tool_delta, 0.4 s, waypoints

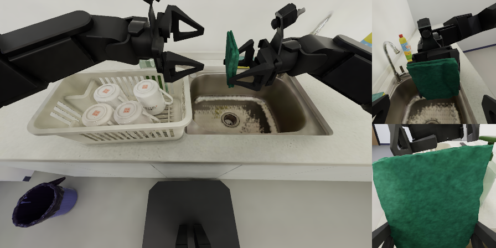R 117 197 280, -97 23 -1, -2 -1 100, 74. L 27 140 277, 100 6 -4, -5 24 -97, 100. Base. Camera 413, 0 86 51, 100 0 0

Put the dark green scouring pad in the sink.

R418512461500455500486 L499491463488478545501 B500500500
